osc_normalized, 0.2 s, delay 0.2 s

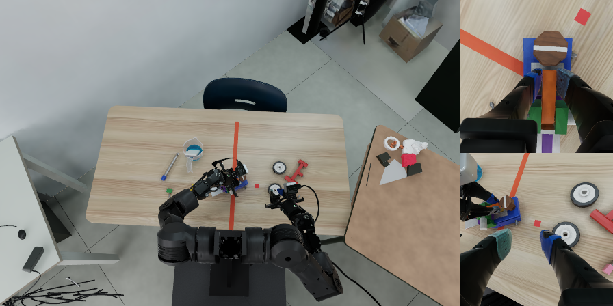R 223 -175 171, 71 38 -60, 23 -92 -31, 29. L 297 -21 64, 22 -44 -87, -91 -42 -1, 13. Camera -41 -6 1324, 35 1 -94, 2 -100 -1

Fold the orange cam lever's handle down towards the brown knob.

[0.000, 0.000, 0.000, 0.000, 0.000, 0.000, 0.35, 0.002, 0.004, 0.000, 0.002, 0.000, 0.002, -0.39]
